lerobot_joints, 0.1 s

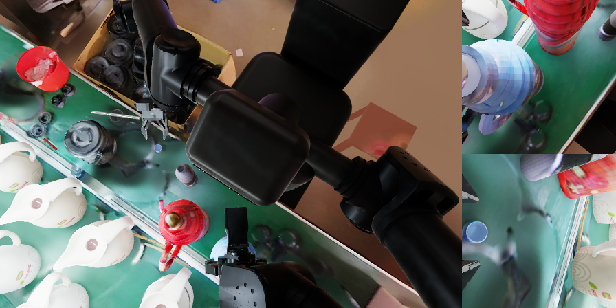R joints 59 -52 16 -71 -32 -52 13, 66 -411 61, 68 43 -59, 53 -85 0, 63. L joints -140 29 -133 -147 45 31 -40, 258 94 366, 1 -2 -100, -58 81 -3, 100. Camera 192 37 1076, -22 -15 -96, -56 83 0
{"right_j1.pos": 59.2, "right_j2.pos": -52.5, "right_j3.pos": 15.6, "right_j4.pos": -71.1, "right_j5.pos": -32.0, "right_j6.pos": -51.6, "right_j7.pos": 12.5, "right_grip.pos": 60, "left_j1.pos": -139.7, "left_j2.pos": 28.9, "left_j3.pos": -133.3, "left_j4.pos": -147.4, "left_j5.pos": 45.1, "left_j6.pos": 30.9, "left_j7.pos": -39.9, "left_grip.pos": 94}

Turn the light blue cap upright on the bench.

{"right_j1.pos": 47.8, "right_j2.pos": -45.8, "right_j3.pos": 18.6, "right_j4.pos": -63.6, "right_j5.pos": -29.4, "right_j6.pos": -49.1, "right_j7.pos": 15.8, "right_grip.pos": 60, "left_j1.pos": -139.7, "left_j2.pos": 28.9, "left_j3.pos": -133.3, "left_j4.pos": -147.4, "left_j5.pos": 45.1, "left_j6.pos": 30.9, "left_j7.pos": -39.9, "left_grip.pos": 94}
